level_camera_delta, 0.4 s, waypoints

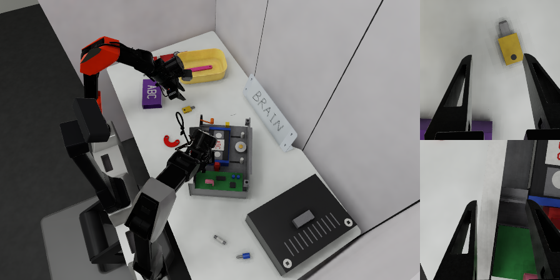R -49 987 517, -7 78 62, 100 4 7, 38. L -122 1057 850, 50 86 11, 12 5 -99, 42. Camera 1157, 0 86 51, 100 0 0

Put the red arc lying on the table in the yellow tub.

R573506432512517496501 L478519395499511498501
